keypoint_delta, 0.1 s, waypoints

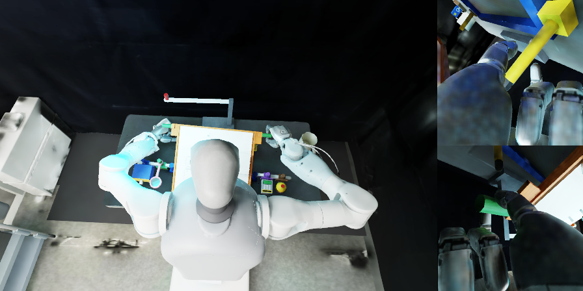R 261 1069 635, -21 88 41, -10 40 -91, 19, tips -44 -83 197, -42 -110 197, -24 -78 97, -3 -79 92, 16 -86 81. L -228 1206 715, 74 67 6, -8 0 100, 33, tips -46 77 195, -45 119 195, -24 80 99, -4 81 93, 14 86 82. Camera 1281, 1 88 47, 100 -1 0

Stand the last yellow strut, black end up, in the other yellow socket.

R500500500499506486501495510t500500500i500500500m500500500 L500500499499501506499502497t500500500
